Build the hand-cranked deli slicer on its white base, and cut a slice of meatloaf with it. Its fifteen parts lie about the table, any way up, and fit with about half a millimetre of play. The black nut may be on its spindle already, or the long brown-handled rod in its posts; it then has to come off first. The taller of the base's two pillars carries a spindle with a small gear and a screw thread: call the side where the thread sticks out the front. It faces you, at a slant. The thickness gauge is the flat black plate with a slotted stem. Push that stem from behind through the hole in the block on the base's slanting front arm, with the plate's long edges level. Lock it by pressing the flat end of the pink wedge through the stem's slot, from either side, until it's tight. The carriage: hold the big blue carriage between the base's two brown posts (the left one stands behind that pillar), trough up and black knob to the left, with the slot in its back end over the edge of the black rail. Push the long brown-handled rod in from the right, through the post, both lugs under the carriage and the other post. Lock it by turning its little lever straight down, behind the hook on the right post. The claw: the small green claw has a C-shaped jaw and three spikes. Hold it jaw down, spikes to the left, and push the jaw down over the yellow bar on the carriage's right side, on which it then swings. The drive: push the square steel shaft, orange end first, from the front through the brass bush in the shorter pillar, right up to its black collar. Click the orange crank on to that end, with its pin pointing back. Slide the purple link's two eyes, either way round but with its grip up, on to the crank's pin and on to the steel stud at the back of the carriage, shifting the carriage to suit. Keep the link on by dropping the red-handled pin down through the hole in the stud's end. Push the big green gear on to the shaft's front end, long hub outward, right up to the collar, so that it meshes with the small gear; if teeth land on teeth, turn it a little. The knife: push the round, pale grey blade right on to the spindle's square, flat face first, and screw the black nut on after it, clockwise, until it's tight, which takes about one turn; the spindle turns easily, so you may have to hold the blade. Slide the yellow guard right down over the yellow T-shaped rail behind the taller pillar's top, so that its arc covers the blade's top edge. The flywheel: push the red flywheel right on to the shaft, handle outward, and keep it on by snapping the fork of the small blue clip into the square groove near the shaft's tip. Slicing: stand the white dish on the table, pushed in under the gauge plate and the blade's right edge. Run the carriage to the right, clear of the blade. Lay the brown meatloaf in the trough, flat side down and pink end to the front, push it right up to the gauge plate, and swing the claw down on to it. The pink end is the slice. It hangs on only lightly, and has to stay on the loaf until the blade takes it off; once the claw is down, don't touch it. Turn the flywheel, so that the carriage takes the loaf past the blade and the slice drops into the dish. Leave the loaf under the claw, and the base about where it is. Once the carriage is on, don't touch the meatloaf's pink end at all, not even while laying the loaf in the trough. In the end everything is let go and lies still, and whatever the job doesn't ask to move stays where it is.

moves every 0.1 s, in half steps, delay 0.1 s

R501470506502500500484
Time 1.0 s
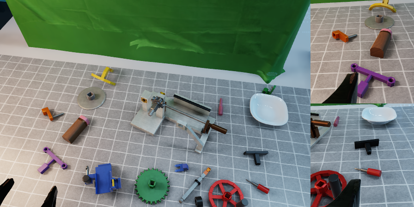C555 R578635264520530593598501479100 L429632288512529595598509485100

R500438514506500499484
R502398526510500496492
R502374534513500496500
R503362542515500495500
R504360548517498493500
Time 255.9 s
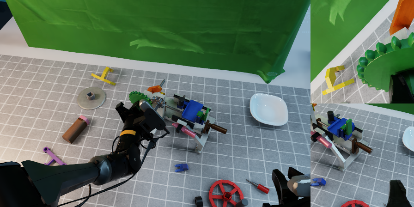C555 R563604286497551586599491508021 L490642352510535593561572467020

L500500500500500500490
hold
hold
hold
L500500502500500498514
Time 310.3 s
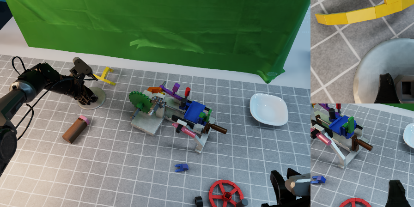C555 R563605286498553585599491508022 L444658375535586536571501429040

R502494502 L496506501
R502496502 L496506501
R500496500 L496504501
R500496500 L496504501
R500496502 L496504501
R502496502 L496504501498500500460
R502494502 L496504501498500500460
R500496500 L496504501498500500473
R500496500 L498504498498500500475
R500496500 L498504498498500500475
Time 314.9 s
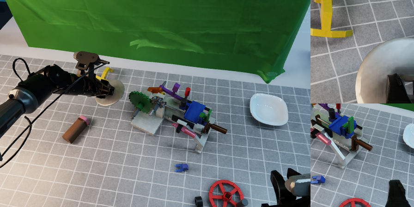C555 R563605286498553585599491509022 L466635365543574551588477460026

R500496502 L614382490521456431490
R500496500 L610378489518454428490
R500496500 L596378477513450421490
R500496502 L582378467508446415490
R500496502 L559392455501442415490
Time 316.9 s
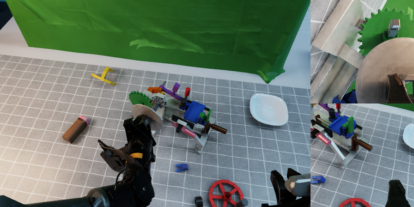C555 R563605286498553585599491509022 L493633332504532595458415531026

R500496502 L505496505511494492490
R500496500 L502486502510498496490
R500496500 L502480500510498500490
R500496502 L502478500510498500490
R502496502 L500478500508498501490
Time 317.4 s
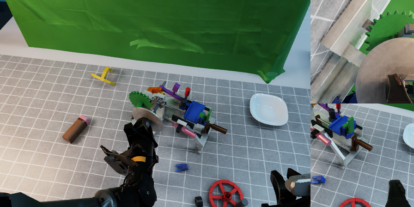C555 R563605286498553585599491508022 L494635332503530595453416528026

R502496502 L502480500508500501490
R500496500 L502480500508500501490
R500496500 L502480500508500501490
R500496500 L500480500506498501490
R500496502 L500480500506498501490
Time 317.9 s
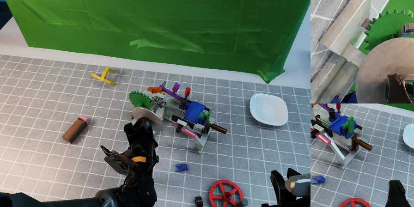C555 R563605286498553585599491508022 L494635332504529596453416527026

R500496502 L500480500507500503490
R500496500 L500480500507498503490
R500496500 L500482500507498503490
R500496502 L500480500507500503490
R502496502 L500482500506498501490
R502496500 L500482500506498501490
R500496500 L500482500507498503490
R500496500 L500482500507498503490
R500496500 L500480500506498501490
R500496500 L500480500506498501490
R500496502 L500480500506498501490
R500496502 L500480500506498501490
R502496500 L500480500507498503490
R500496500 L500482498507500503490
R500496502 L498488498
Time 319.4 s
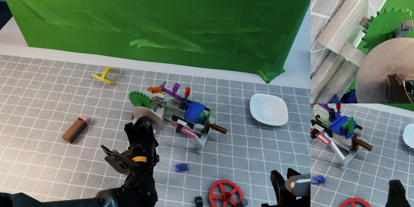C555 R563605286498553585599491509022 L494634332503528596453416526026

R500496500 L498492498
R502496502 L498492498
R500496502 L500490502
R500496500 L501490508505500503490
R500496500 L504492511505500505490
R500496502 L504492510
R500496502 L503494506
R500496500 L501496504
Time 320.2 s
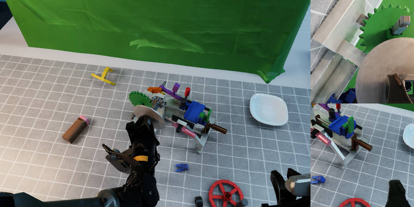C555 R563605286498553585599491509022 L495633333503527596454415525026

R500496500 L501496504
R500496502 L501496504
R500496502 L501494504
R500496500 L501494504
R500496500 L501496504
R500496502 L500496502
R502496502 L498498502
R502496502
R500496500
R500496500
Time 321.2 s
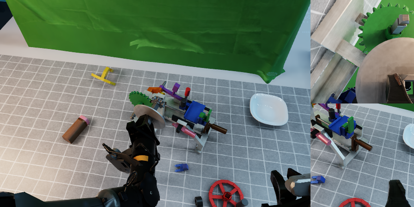C555 R563605286498553585599491509022 L495633333503526596455414525026

R500496500
R500496502
R500496502
R500496500
R500496500
R500496502
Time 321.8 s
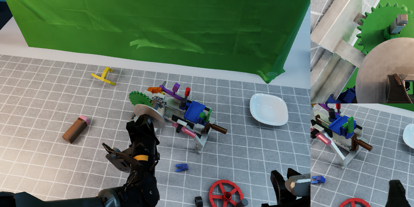C555 R563605286498553585599491508022 L495633333503526597455414524026

R500496502
R502496500
R502496500
R500496502
R500496500
R500496500
R500496502
R500496502 L503500506
R502496502 L504500511
R502496500 L506498513498500498490
R500496500 L509498515
R500496502 L513500514
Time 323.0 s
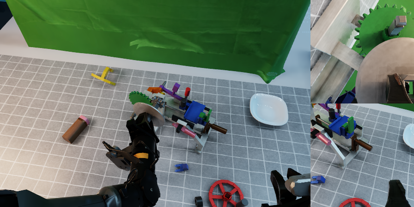C555 R563605286498553585599491508022 L495633335502525597456414524026

R500496500 L513500516
R500496500 L513502518
R500496500 L511500518
R500496502 L511500516
R502496502 L511500516
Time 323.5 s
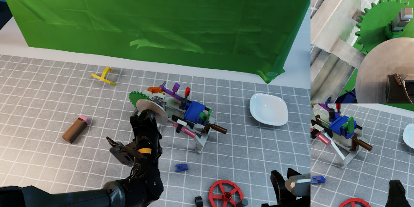C555 R563605286498553585599491508022 L497633338503526597455414524026

R502496502 L511500516
R500496500 L511500516
R500496500 L511500516
R500496500 L511500516
R500496500 L511500516
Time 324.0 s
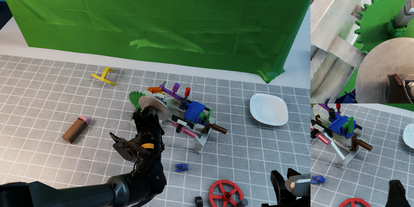C555 R563605286498553585599491509022 L499633341502526597456414524026

R500496502 L511500516
R500496502 L511500516
R500496500 L511500514
R500496500 L508500511
R500496502 L505500505
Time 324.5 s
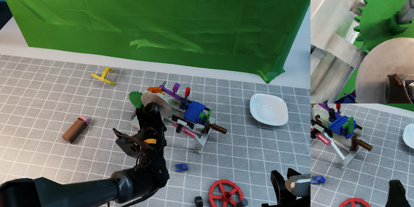C555 R563605286498553585599491508022 L500633343502526597456413524026

R500496502 L500500500500500500490
R500496502
R500496500
R500496500
R495512505490506514520 L500500500500500500514
R487530508480514528520 L500500502500500500509
R478546512467526544511 L500500502500500500507
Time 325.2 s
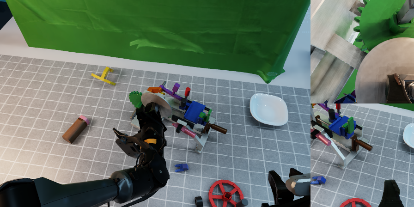C555 R563606287497554584600496506041 L500633344502525597456413523035

R468562514455534557500
R461570511446542562500 L505494469
R457574508442548565500 L505486438498504500500
R454574504440552561500 L528456426503520506500
R451574500439556557500 L548428427508536511500
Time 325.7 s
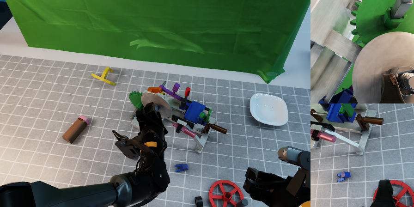C555 R556620290492578562591532472042 L501629338505524597458412523035

R448574495436558554500 L561410430513548516500
R448570491436560550500 L569404431516554522500
R447568485435564544500 L568406425519558525500
R444566481434564538500 L566408422521558527500
R445562477434564532500 L547404423528560534500
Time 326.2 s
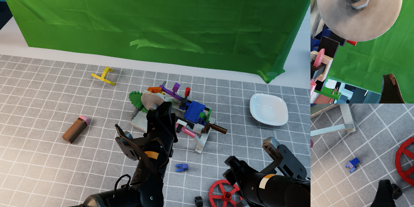C555 R546634289484594531556534425042 L513607326534513593477405521035

R447560475434564528500 L534400425535560541500
R451552474439558521500 L491416451540554554500
R457544475444552516500 L457432477544546565500
R466542478459536509500 L427462490544536576500
R472542480468524505500 L415482488543532582500
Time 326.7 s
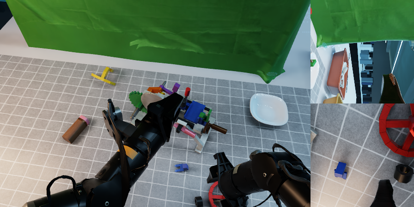C555 R537645287478597504518508402042 L509588319561504579515401494035

R481528485480512503500 L405508482539526587500
R488516490488506502500 L399524477536522589500
R493506493494502501500 L392542472530516590500
R495502493 L385554469526512591500
R497502492 L381564468520506590500
